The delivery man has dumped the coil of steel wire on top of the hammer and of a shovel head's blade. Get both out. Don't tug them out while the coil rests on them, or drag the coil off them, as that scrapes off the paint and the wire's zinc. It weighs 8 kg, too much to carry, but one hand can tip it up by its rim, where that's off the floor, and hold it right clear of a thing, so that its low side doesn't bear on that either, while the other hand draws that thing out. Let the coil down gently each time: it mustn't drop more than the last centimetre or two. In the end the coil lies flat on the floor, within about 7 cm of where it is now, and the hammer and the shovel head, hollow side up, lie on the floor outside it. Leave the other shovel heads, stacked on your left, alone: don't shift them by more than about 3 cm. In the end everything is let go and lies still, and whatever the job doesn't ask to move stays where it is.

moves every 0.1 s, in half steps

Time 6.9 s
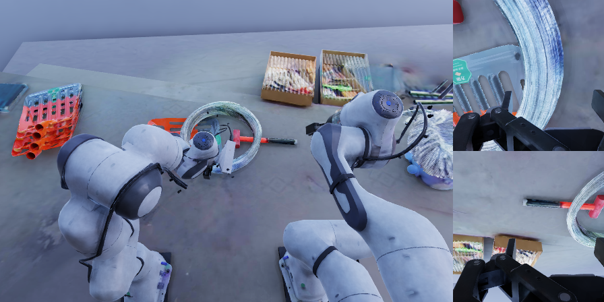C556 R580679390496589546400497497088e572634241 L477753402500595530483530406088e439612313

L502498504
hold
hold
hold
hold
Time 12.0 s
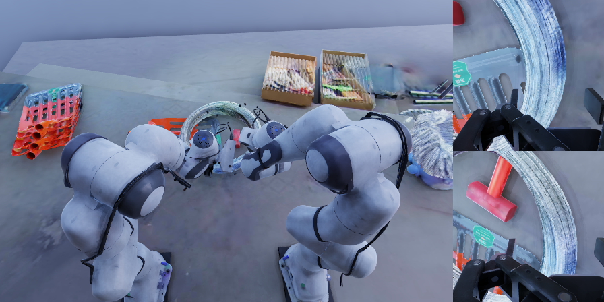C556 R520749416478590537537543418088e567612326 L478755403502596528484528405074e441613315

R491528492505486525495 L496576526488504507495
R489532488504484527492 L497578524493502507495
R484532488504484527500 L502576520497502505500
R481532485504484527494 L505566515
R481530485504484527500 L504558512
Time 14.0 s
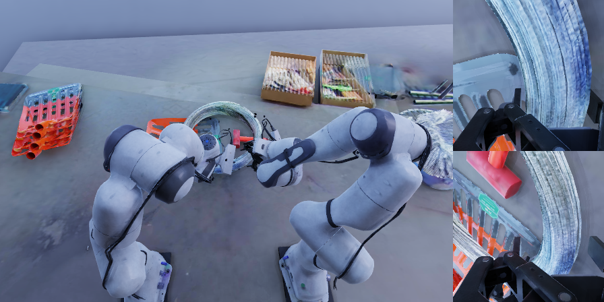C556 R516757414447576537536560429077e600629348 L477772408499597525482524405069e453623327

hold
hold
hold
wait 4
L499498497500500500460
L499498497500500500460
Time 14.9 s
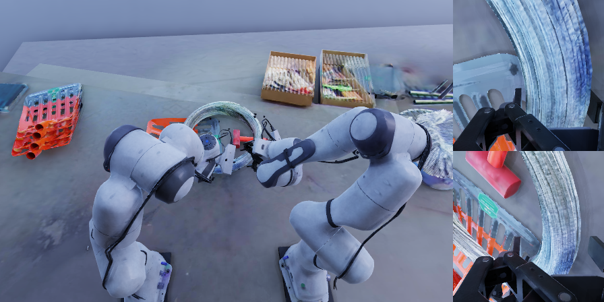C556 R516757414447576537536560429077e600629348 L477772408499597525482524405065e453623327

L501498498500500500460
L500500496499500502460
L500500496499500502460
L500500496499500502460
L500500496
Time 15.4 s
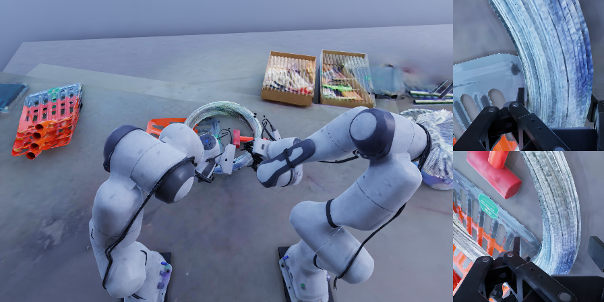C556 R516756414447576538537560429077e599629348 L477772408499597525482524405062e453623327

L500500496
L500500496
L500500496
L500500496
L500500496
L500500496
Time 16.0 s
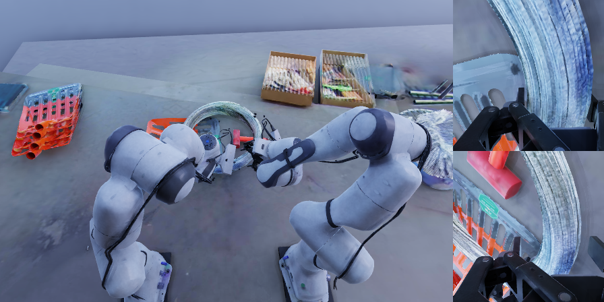C556 R516756414447576538537560429077e599629348 L477772408499597525482525405062e454623326

L500500496
L500500496
L500500496
L500500496
L500494496
L500488496
L500478496
L500470496
L500458496
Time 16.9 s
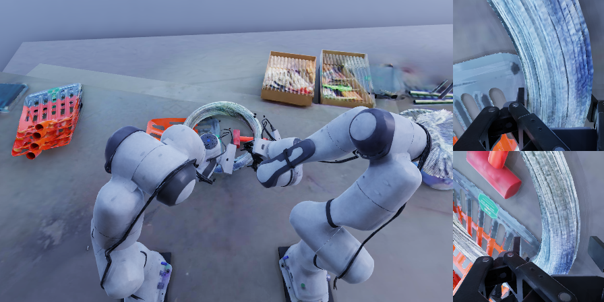C556 R516757414447576538537560429077e599629348 L477771408497597525482524405062e454623325

L500448496
L500438496
L500430496496500495490
L500426496493500496490
L500424496490500496490
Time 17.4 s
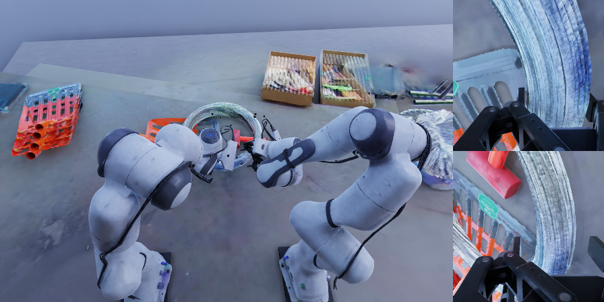C556 R516757414447576538537560429077e599629348 L477765409495597522481521404061e452620322

L502426494489500498490
L502430494488500500490
R495506504 L502434494487500501490
R500500500 L500500500500500500490
hold
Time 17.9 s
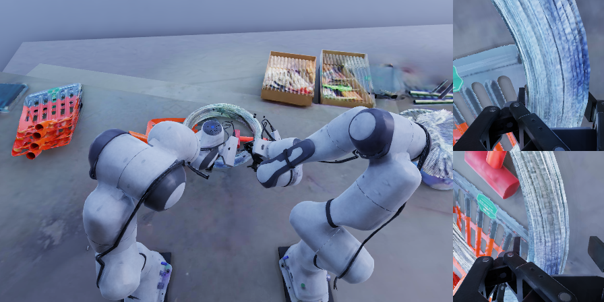C556 R516757414448577537537560429077e599629348 L477761409493598518481516403061e449618320

L500510500
L500508500
R493506507500500500460 L500508500
R486514515500500500460 L500508500
R476524523500500500463 L500508500
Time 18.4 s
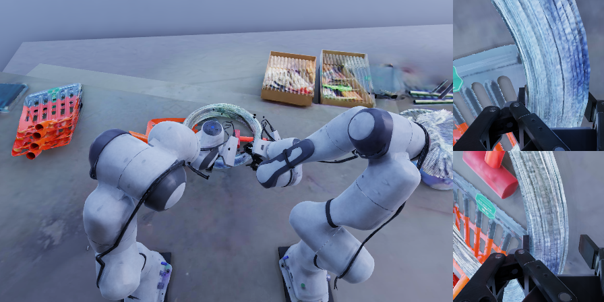C556 R515757414448577538537560429055e598629348 L477761409493598518481516403061e450618320

R468530532502502501479 L500508500
R500500500500500500489 L500506500
R500500500500500500489
R507490497499500502489
R507490497
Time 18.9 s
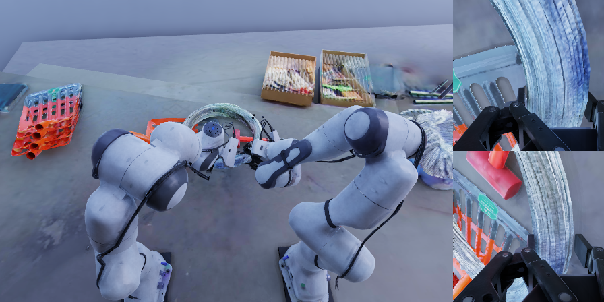C556 R515757414448576539538561430048e597629349 L477762409492598518480517403061e450619320

R508490495499500502524 L502496501
R508490495499500502525 L502494501
R508490495500500500526 L502492501
R506492494500500500515 L502490501
R497502498 L502490501
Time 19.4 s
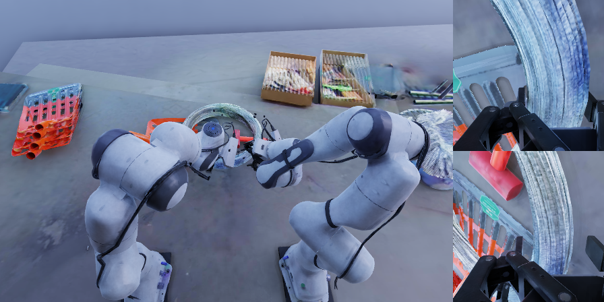C556 R516756415448576539537561430073e597628348 L477762409492598518480517403061e450619321

R488512504497498501500 L502488501
R479522510 L502488501
R471532519 L502488501
R466536528496500502500 L502488501
R461538532497502505500 L502488501
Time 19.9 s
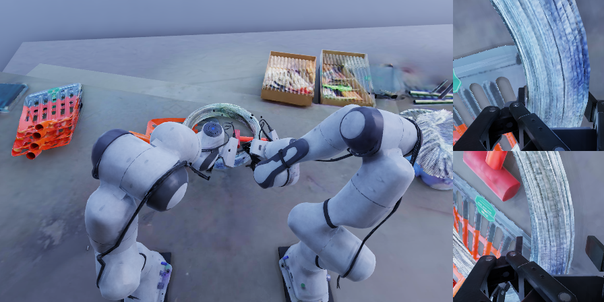C556 R515759415449577538539560430073e594629350 L477762409492598518480517403061e450619321

R462536530496502507500 L502488501
R467536526497502508500 L502488501
R474532519497502508500 L502488501
R479530515497502508500 L502488501
R484526511498500506500 L502488501
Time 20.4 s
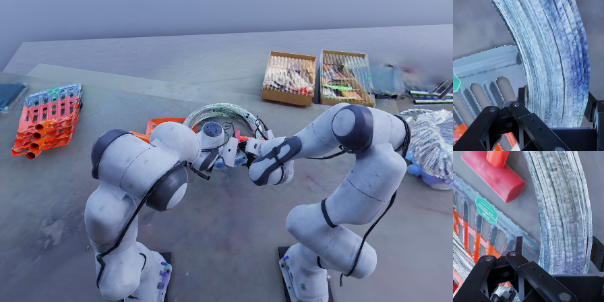C556 R510762419449577538537559429073e591632355 L477762409492598518481517403061e450619320

R487522509 L502490501
R490520508 L502492501
R491518506 L502494501
R490518505
R491518504
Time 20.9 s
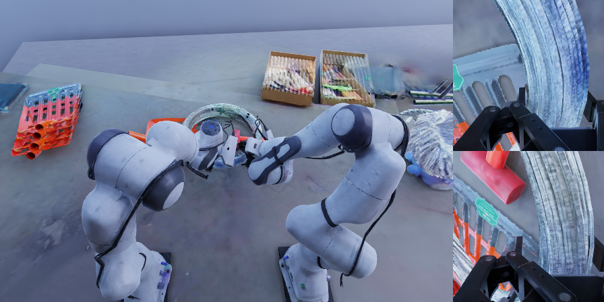C556 R510763420448577538536559428073e592634357 L477760409494598518482517403061e449618320

R492516502
R494510501
R497504501
hold
R503496499
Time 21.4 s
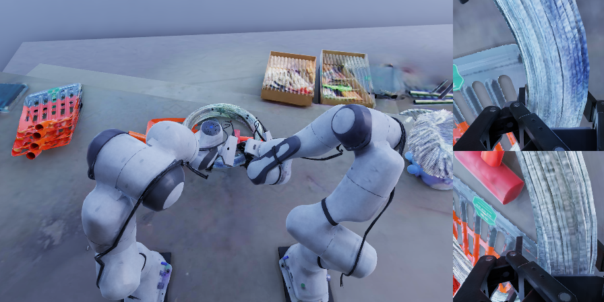C556 R508766420447576537536560428073e593637360 L477760409494598518482517403061e449618320

R504496498
R504496498
R504496498
R504496498
R504496498
R504496498
R504496498
R505498496499500497460
R506500494498500499460
R506502490498500499460
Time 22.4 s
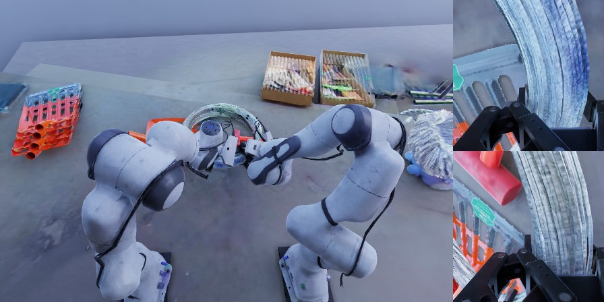C556 R509766419447577537537560429054e593637359 L477760409494598518482517403061e449618320

R502500494500500500460
R500500496499502502460
R499500497499502502460
R499500497499502502460
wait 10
R499502497 L500506500
R499502497 L500510500
R499504497 L500518500
R499504497 L500524500
R499504497 L500532500
R499504497 L500538500
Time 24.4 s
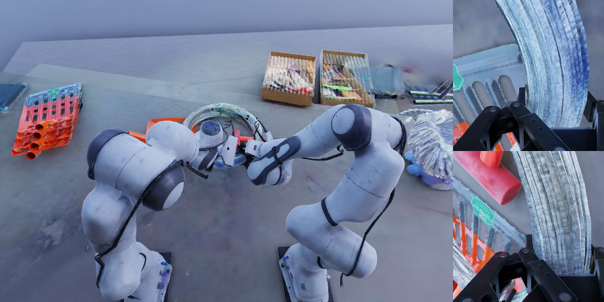C556 R509766419448577537537560429052e593636359 L477760409494598518482517403061e449618320

R499504497 L500544500
R499504497 L500548500
R499504497 L500548500501500503514
R499504497 L500548500501500503512
L500546500501498503512
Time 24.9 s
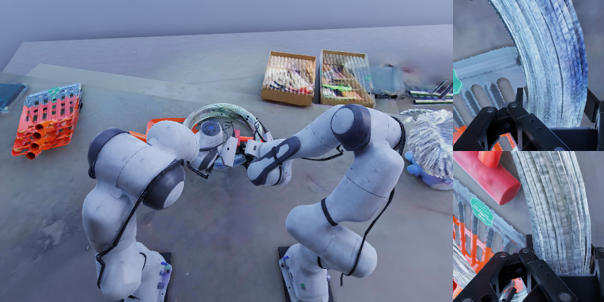C556 R509766419448577537537560429052e593637359 L478761408495598518479516404069e449618321

L499544502501496503508
L488540511502492501500
L481536514502490501500
L481534514503490502500
L485526512502492504500
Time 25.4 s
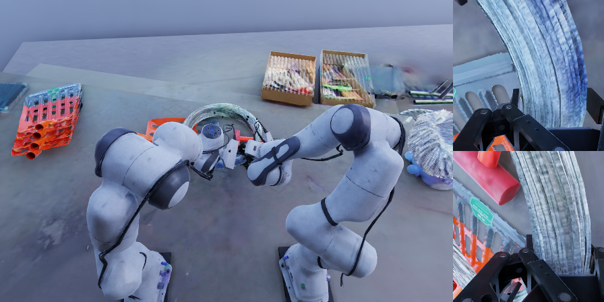C556 R509766419448577537537560429052e593637360 L478765408494598518480516403073e451620322

L492516509
L500506507
L504498505
L502496504
L502496501
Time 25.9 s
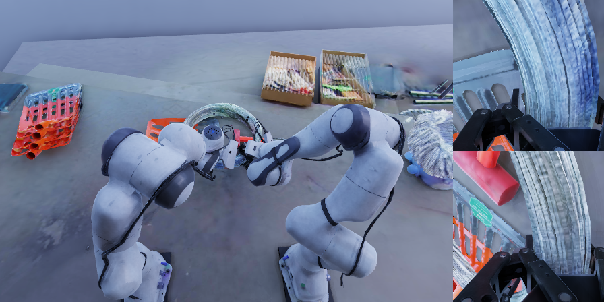C556 R509767419448577537537560429053e593637360 L477767409493598518481516403073e454622323

L501496498
L499496497
L499496497
L499496497
L499496497
L499496497
L499496497
L499496497
L499496497
L497498498506502499500
L491498499511502498500
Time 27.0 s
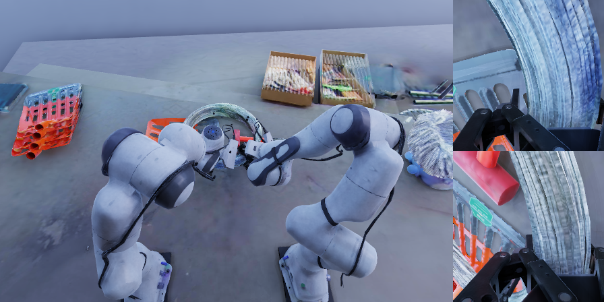C556 R509767419448577537537560429053e593637360 L478767410493598520482518403073e454622323

L491498499519502496500
L490498496525502495500
L492496495529504495500
L494496494531504496500
L495498497530504498500
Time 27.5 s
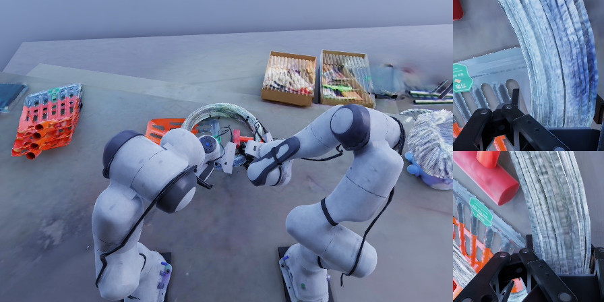C556 R509767419448577537537560429053e593637360 L478765411499593536482535408073e456622321

L494500498530504498500
L493504503523502501500
L491506504521502501500
L490504505512500503500
L490504505508500503500
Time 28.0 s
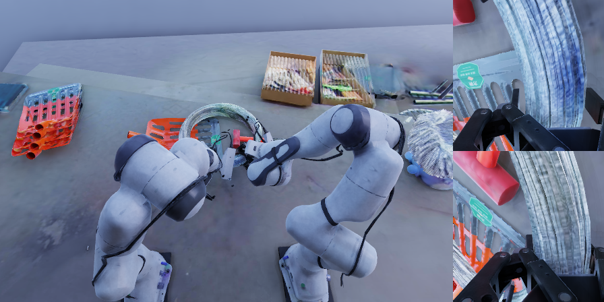C556 R509767419448577537537560429053e593637360 L478765410502588547482547413073e461624318

L490502505
L490500505
L491500504
L492502502
L494504498
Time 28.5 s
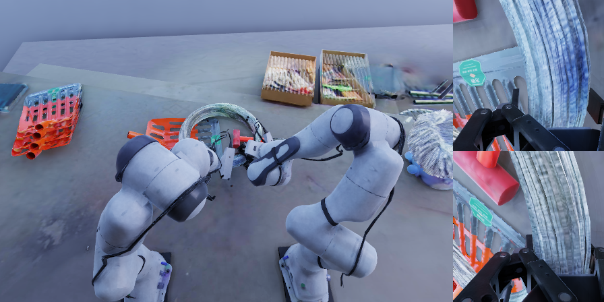C556 R509767419448577537537560429053e593637360 L477765411501588548482548414073e462624318

L497504498
hold
hold
hold
L502498501500500500460
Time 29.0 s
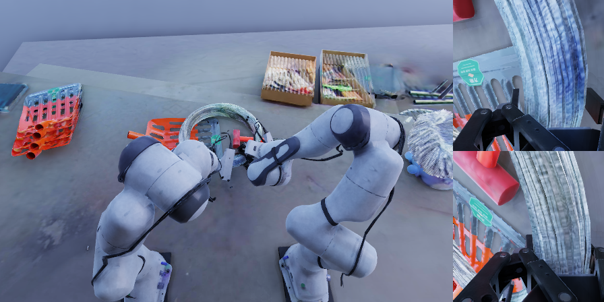C556 R509767419448577537537560429053e593637360 L477765411501587549481548414072e463625318

L502498501500500500460
L502500501500500500460
L500506496497500501460
L499508494497500501460
L499508494497500501460
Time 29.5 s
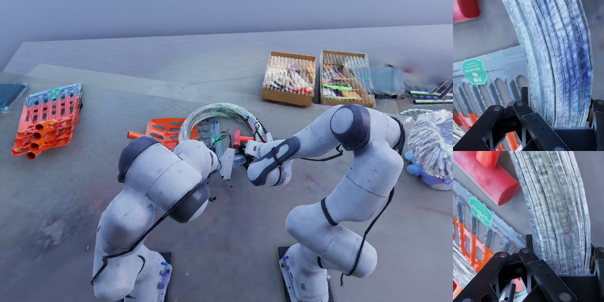C556 R509767419448577537537560429053e593637360 L477765412501587550482549415055e463625318

L499508494497500501460
L499508494
L499508494
L499508494
L499508494
L499508494
L499508494
L499508494
L499508494
L499508494
L499506494
R500492500 L499502494
R502486501 L499496497
R501478503501500503490 L498490499499500502490
R502472504 L500482500
R501464506502498504490 L499476502502500501490
R503456507 L500470504
R502452508505498503490 L500466504
